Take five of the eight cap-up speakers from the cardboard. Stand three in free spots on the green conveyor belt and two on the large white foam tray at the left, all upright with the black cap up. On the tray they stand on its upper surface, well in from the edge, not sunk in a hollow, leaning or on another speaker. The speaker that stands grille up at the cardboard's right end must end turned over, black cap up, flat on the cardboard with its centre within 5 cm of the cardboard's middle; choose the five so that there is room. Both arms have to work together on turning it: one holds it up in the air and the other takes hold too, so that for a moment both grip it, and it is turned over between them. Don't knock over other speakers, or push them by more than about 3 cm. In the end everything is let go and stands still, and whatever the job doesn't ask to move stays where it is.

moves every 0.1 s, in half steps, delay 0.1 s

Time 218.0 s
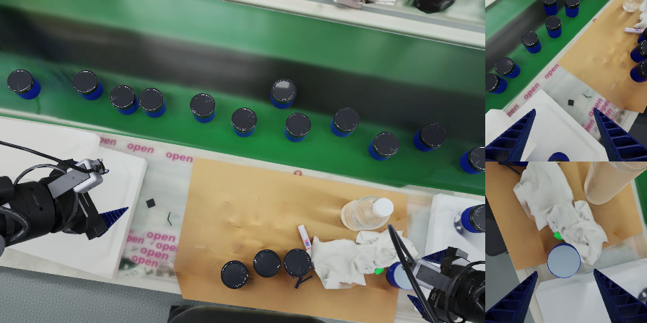C579 R593734238469594514542500591080e620624177 L445707279555577532550500413081e378649199

R490554501
R492546503
R496532502
R496522500
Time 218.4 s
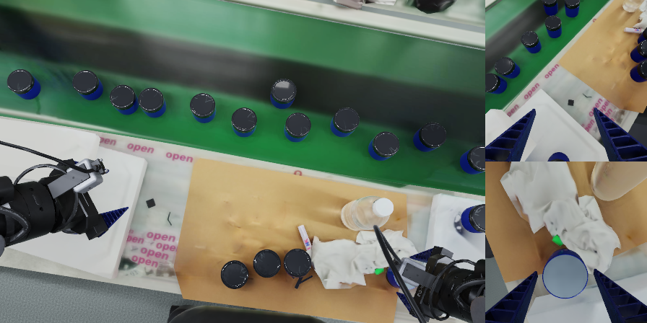C579 R591744238469594514542500591080e620632179 L445707279555577532550500413081e378649199

R498510500498500500463e503500512
R500504498498500500463e503492512
R502500500500500500476
R500500498500500500487
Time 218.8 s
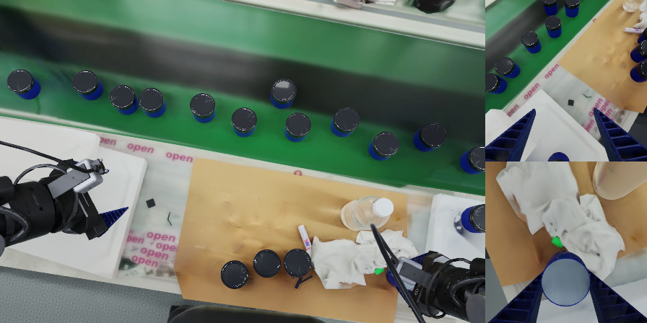C579 R591746238469594514542501591058e620634181 L445707279555577532550500413081e378649199

R502500498500500500487
R502502498500500500487
R496476498
R490450499
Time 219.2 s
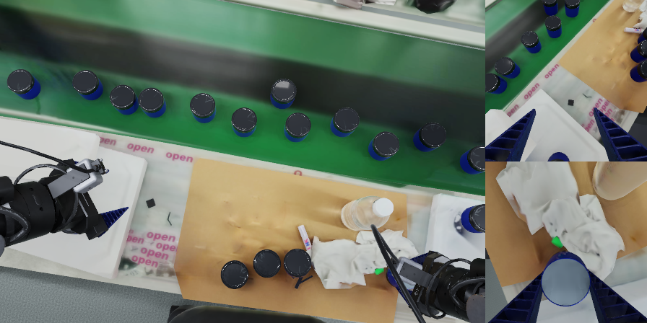C579 R591746238469594514542501591058e620632181 L445707279555577532550500413081e378649199

R469426507
R452416505
R456436503
R468460501e498474500
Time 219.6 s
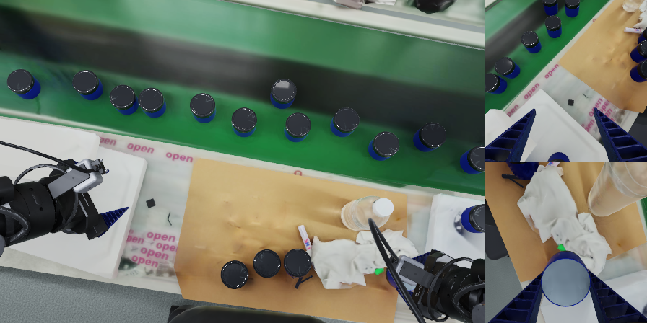C579 R585732239469594514543501590058e621619184 L445707279555577532550500413081e378649199

R484482502e498490500
R492492503
hold
hold
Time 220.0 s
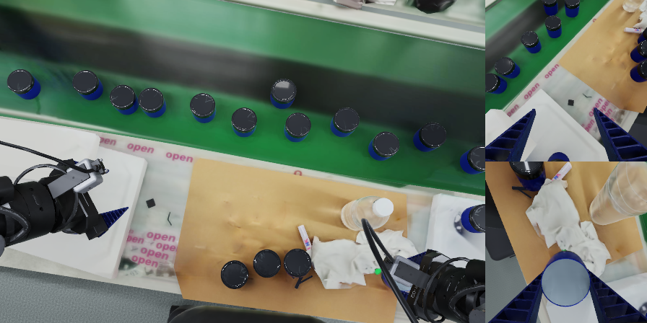C579 R582728239469594514543501591058e621616184 L445707279555577532550500413081e378649199

hold
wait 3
R486490498499506508490 L514498500490496497500
R471482493498514518490 L526498501477490496500
R453468491499524530490 L545496503463486496500
